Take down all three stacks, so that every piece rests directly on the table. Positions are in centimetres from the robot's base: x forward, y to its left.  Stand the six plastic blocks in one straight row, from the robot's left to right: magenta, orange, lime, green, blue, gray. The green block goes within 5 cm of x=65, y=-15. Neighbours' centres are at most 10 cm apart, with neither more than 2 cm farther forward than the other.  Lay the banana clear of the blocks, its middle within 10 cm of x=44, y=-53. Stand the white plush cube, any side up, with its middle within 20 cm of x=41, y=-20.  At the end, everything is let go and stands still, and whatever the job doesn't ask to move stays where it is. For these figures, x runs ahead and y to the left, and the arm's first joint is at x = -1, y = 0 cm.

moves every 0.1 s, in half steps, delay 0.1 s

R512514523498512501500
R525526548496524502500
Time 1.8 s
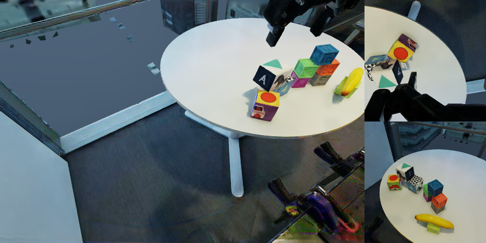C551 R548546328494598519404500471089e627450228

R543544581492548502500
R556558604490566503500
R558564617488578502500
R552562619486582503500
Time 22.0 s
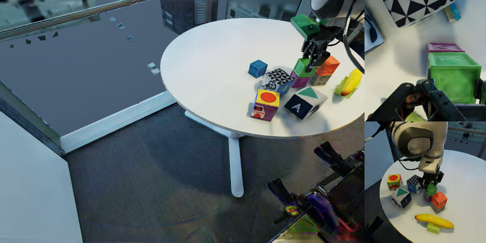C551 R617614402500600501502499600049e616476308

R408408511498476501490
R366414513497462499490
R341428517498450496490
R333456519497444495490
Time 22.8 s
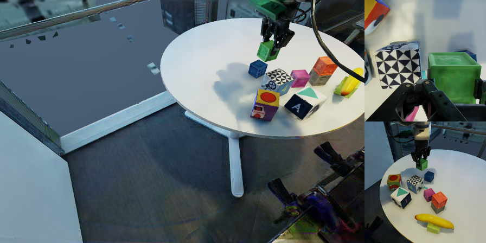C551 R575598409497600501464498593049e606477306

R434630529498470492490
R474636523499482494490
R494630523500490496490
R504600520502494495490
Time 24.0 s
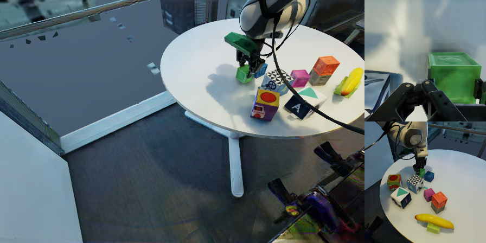C551 R563626413498600500450499587049e598497318

R506502499
R504502500
hold
hold
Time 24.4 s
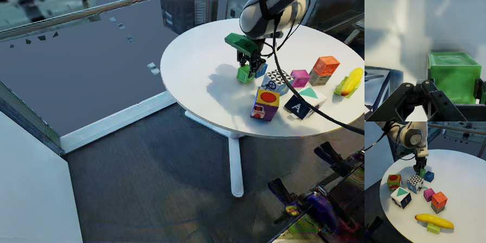C551 R564626413500600500449500586049e598498317

hold
hold
hold
hold
R499500498500500500540
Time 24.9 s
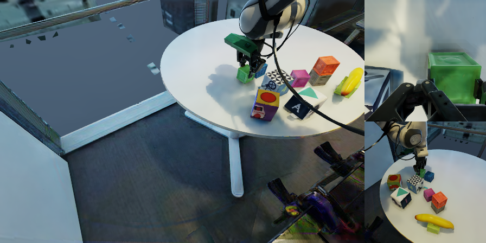C551 R564626413500600500449500586049e598498317

R499498498498500501540
R499472498498500501540
R499446498498500501533
R522416495498504501523
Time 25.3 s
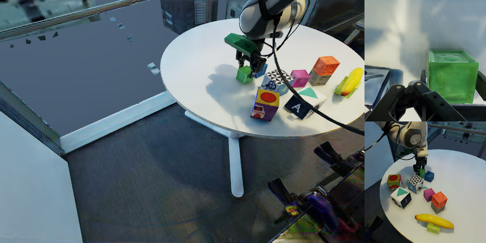C551 R564626413500600500449500586070e598497317

R545392487498508501514
R593392475497516499505
R631404462496524502500
R659428449495532503500
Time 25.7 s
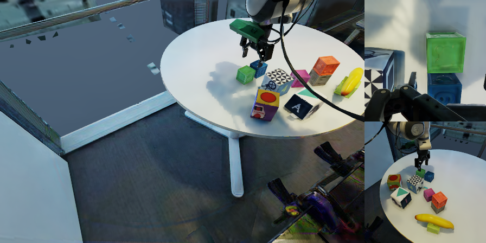C551 R570613416501600502452499588088e601490314

R668446442493536504500
R667460440496538505500
R661468441498538505500
R656472444498538505500
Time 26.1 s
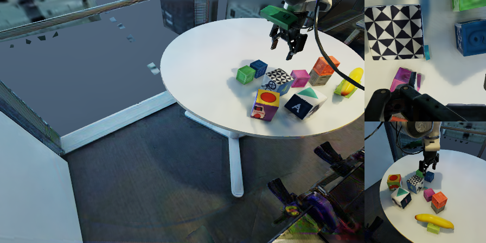C551 R597606413503600500467501595088e610481310

R653474447501538506500
R649474452501536506500
R644474455503534505500
R617476460503526505500
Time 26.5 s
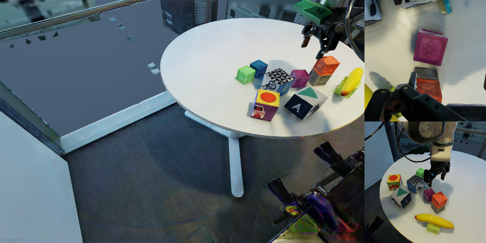C551 R624604408503600499485501599088e617476307

R591480467503518505500
R548484475501510506500
R513488482503506505500
R492490484501502506500
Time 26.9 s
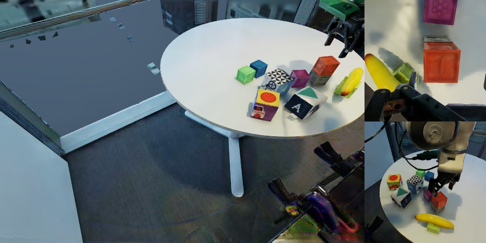C551 R640602405503600499495501600088e622473306

R485492485501500506500
R485492485503500505500
R485492485503500505500
R487492489
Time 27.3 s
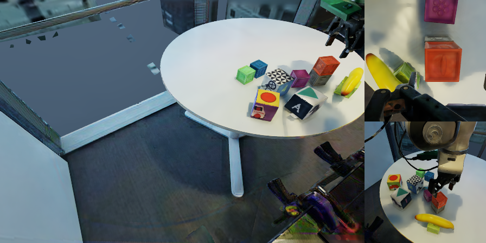C551 R639602405502600499495501600088e623473305

R491492491
R495494496
hold
hold
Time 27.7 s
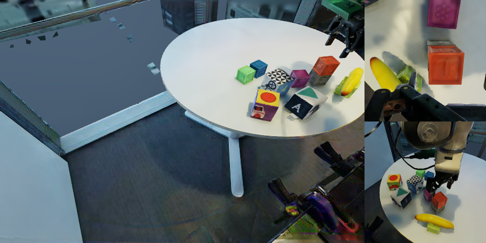C551 R638600403500600500495500600088e623471303

R502504504
R502504504
R502504504
R502504504
R502504504
R502504504
R502504504
R502504504
R502524504500496500500
R500546504500492500500
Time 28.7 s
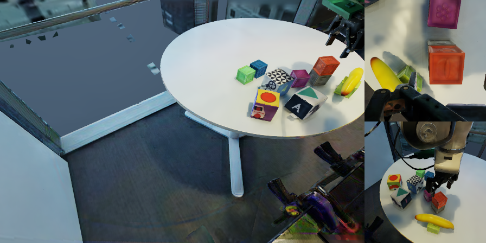C551 R638601403500600500495500600088e623472304

R500566504498494501500
R500578504
R500570504
R502556508
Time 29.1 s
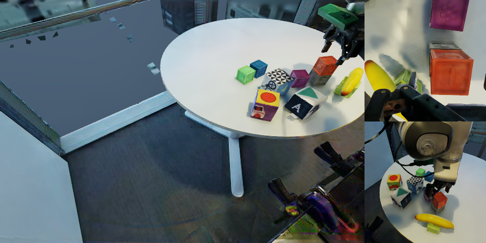C551 R638609402500600500493500600088e623474306

R501532511500498500460
R500514513502498499460
R500504513502498499460
R499500512500500500460
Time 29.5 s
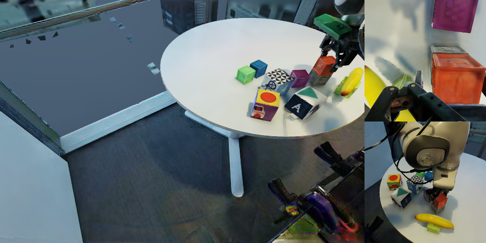C551 R638615402500600500492500600071e623477309

R500498509500500500460
R500498509500500500460
R493476504498500501460
R485452501498500501460
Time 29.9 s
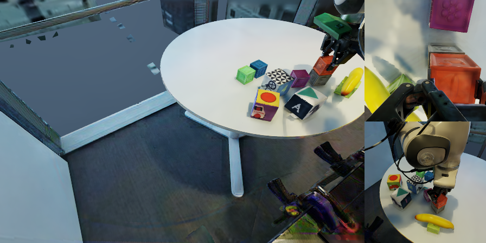C551 R638614403500600500492500600049e623477309

R441436495498496501460
R399424486497492499490
R354430476497488499490
R327442465496486497490
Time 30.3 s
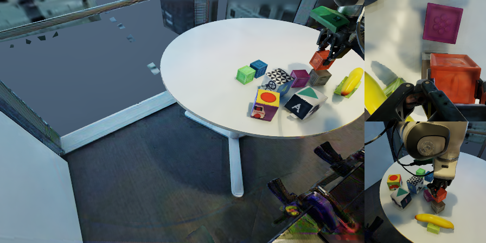C551 R630608405499600501488499599049e621475307

R320460456496484497490
R325472453497482495490
R332482454496482493490
R338486455496480493490
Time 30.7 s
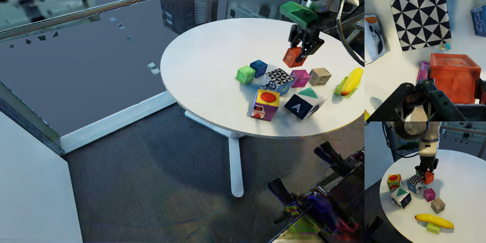C551 R600603403497600501476498597049e612473304

R340490459496480493490
R339492466499480494490
R339498475499482494490
R338510480499482494490
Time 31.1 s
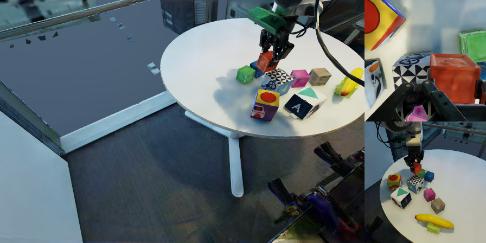C551 R573603398497600500464499593049e603473302

R339528484498482492490
R340544488500484491490
R356568493500486491490
R370584499500490491490
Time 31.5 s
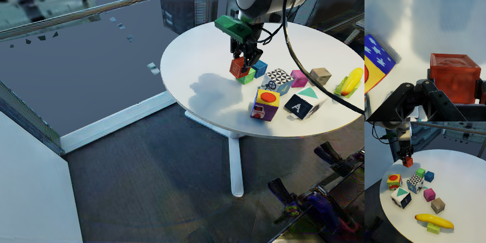C551 R546606393497600500453499588049e594478303

R412596504501494493490
R447602510501500493490
R479588516502502492490
R494570519503504494490
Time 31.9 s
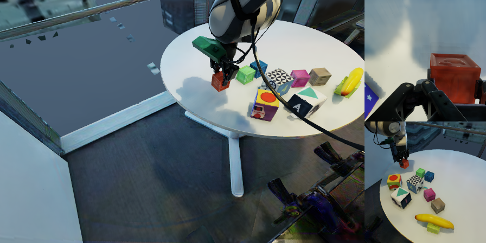C551 R531621391498600498448501585049e586490307

R499540519504504495490
R500516516504504495490
R500500513504504495490
R502494512504504495490
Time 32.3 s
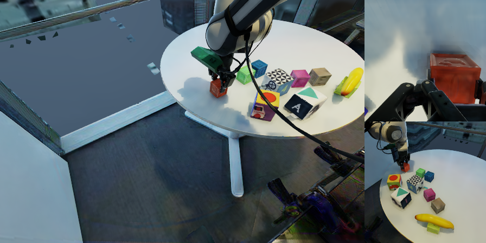C551 R531627392498600498448501585049e584495310

R505496509504504495490
R506498506503504494490
R506500503503504494490
R504500503
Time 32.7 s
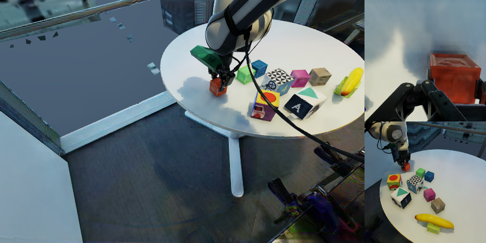C551 R531626393499600499448500586049e584495310

hold
hold
hold
hold
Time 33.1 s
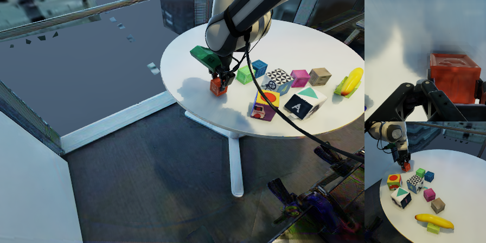C551 R531626393500600500449500586049e584495310

hold
hold
hold
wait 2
R501498497498500501540
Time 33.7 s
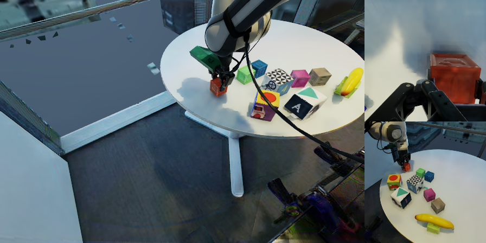C551 R531626394501600500449500586049e583495309

R501498497498500501540
R501468497498500501540
R502438499499500503532
R532414501499504503523
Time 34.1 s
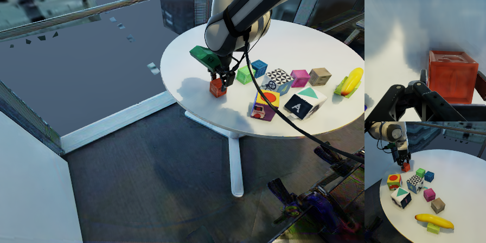C551 R531626394501600500449500586070e584494309

R568396500498510501514
R623408498498520501505
R664426494498530501500
R690454487497538504500
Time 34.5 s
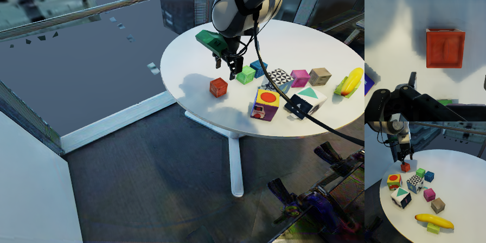C551 R540614398502600501454500589089e588488307

R699472482497544504500
R695486482499546507500
R688492483501548506500
R682496484501548506500
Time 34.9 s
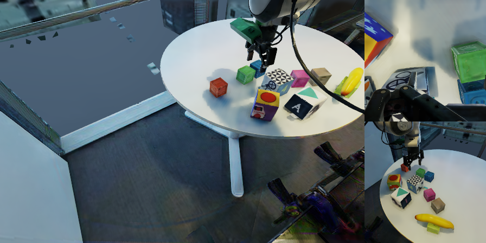C551 R571610401503600499474502597089e598480306

R678498489503548505500
R672502492504544507500
R667504495506540506500
R637512493506532506500
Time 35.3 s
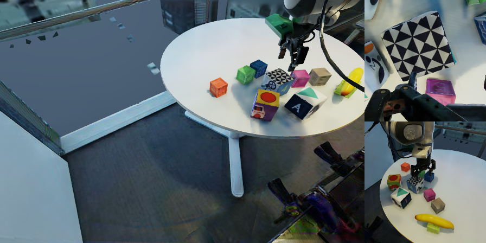C551 R604612402502600498500502600089e608477307

R609518492505524504500
R557514492503512505500
R521510493503506505500
R497506495505500504500
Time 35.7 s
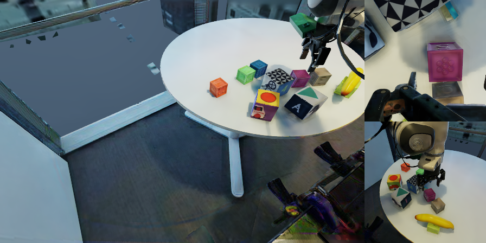C551 R618614402502600498510502599089e613477308

R491504496505498504500
R491504496505498504500
R493504495505498504500
R494502494
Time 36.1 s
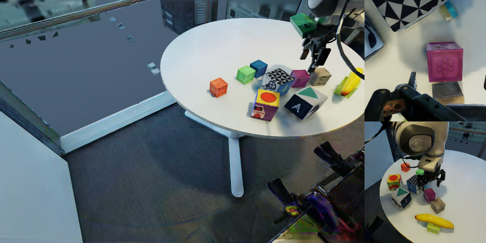C551 R618614402502600499511501599089e613477308

R497500495
R497498495
R498494496
R499492498
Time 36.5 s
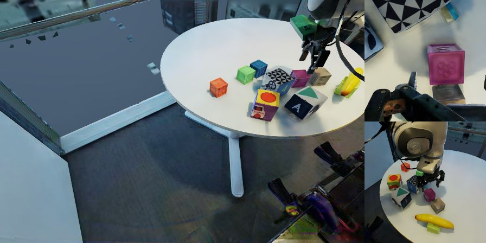C551 R617615402501600500510500599089e613477308

R499492498
R499492498
R501496497
hold
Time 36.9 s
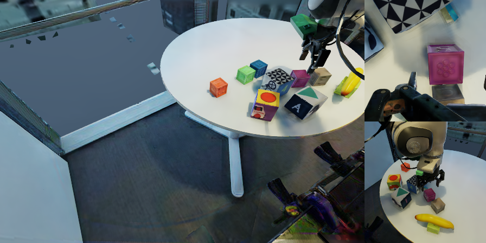C551 R617614402500600500510500600089e613477308

hold
hold
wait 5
R499522503500492500500
R498542505500484500500
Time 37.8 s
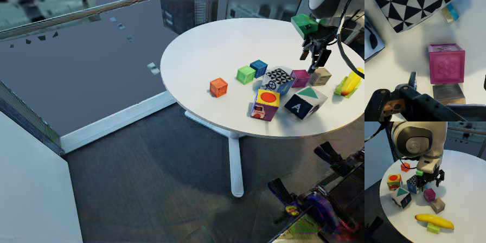C551 R617614401500600500509500600089e613477308

R498564505500484500500
R502582508500488500500
R502580512502494499500
R502572517
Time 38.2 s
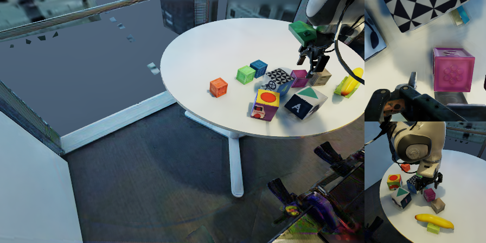C551 R617622399499600499502501600089e614480310

R502548521504498498460
R502530524504498498460
R502518524502500499460
R501514522502500499460
